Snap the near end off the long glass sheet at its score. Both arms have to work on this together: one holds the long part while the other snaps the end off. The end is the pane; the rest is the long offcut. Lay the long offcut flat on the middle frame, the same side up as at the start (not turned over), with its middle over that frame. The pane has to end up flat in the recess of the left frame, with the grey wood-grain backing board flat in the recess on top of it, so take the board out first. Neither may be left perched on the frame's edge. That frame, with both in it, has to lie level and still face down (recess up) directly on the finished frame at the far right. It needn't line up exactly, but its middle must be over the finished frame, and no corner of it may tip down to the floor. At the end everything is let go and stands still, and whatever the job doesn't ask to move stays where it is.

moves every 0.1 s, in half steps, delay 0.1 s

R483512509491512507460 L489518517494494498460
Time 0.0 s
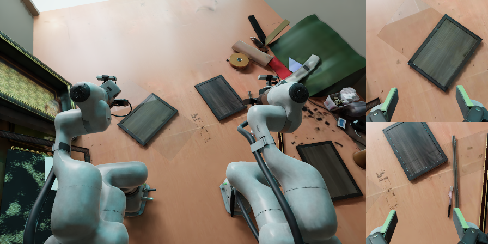C562 R594698385498588548600501503090e586656236 L418701383499589546600500501091e437654235

R468524517483524515460 L475536534488486497460
R452534526476534522460 L464550551482480495460
R445538534472540526460 L454556566480476494460
R445534538468542527460 L450554574478474494460
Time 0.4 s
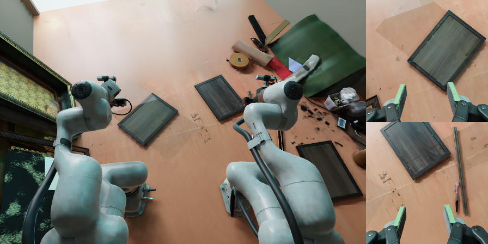C562 R590702387497590543599508492060e585652239 L416707385499591541600499506063e437649240

R445532538468542527470 L449552578478474494471
R447532538466542527480 L449552580478474496481
R447532538466542527490 L449550580480474496491
R447532536466544527500 L449552580480474496500
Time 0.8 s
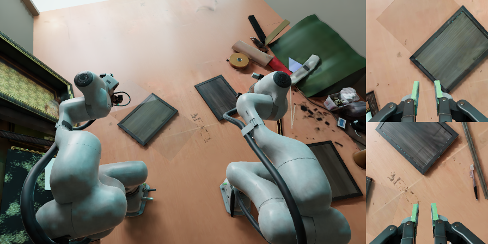C562 R582708391492594532593518470025e584643250 L410716393498595531598497518028e437637257

R447530536466544527500 L449552580480474496500
R447530536466544527500 L451552580480474496500
R445530536466542527500 L451552580480474496500
R445532538464542525500 L453552580480474496500
